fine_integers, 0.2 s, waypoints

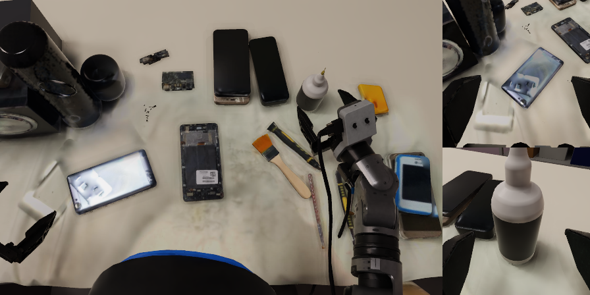R 373 -167 54, 86 44 -26, 45 -89 0, 77. L 158 255 170, 73 -36 -58, -43 -90 2, 78. Camera 105 -10 703, 27 2 -96, 7 -100 0
37344,-16700,5423,-22265,-5300,-17076,7656,15799,25537,16995,25515,-5651,13152,7768

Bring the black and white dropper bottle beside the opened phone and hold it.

38585,-15736,4943,-22330,-5200,-16974,7420,15721,23588,16983,24889,-6520,13131,7664
